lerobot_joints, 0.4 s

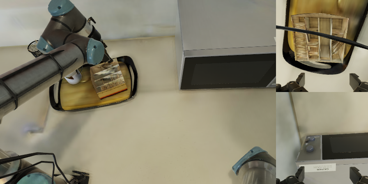R joints 44 -127 111 -94 -70 -40, 368 -459 430, 47 0 -88, 3 100 1, 87. L joints 68 -79 105 -129 -102 42, 575 249 188, 12 -28 -95, 91 42 -1, 88. Camera 7 0 876, 47 13 -87, 6 -99 -11
{"right_j1.pos": 44.0, "right_j2.pos": -127.5, "right_j3.pos": 110.6, "right_j4.pos": -93.9, "right_j5.pos": -70.3, "right_j6.pos": -40.5, "right_grip.pos": 100, "left_j1.pos": 67.9, "left_j2.pos": -78.6, "left_j3.pos": 105.1, "left_j4.pos": -129.2, "left_j5.pos": -102.4, "left_j6.pos": 41.8, "left_grip.pos": 100}

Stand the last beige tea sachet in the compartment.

{"done": true}
